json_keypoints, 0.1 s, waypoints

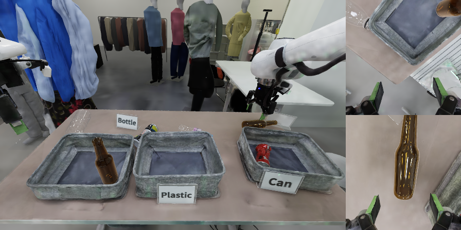R 655 -425 94, 0 0 -100, -95 -30 0, 87. L 348 403 247, -1 0 -100, -64 -77 0, 87. Camera 39 7 494, 83 -2 -56, -1 -100 3
{"right": {"points": [655.1, -425.3, 214.1, 705.5, -409.2, 93.9, 603.5, -441.3, 94.3]}, "left": {"points": [348.9, 403.4, 366.9, 314.0, 362.3, 247.1, 382.4, 444.4, 246.7]}}

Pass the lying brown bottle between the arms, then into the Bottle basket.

{"right": {"points": [660.7, -426.1, 213.2, 711.2, -410.3, 93.0, 609.2, -442.2, 93.4]}, "left": {"points": [349.5, 411.4, 366.9, 314.6, 370.6, 247.0, 382.2, 453.5, 246.8]}}
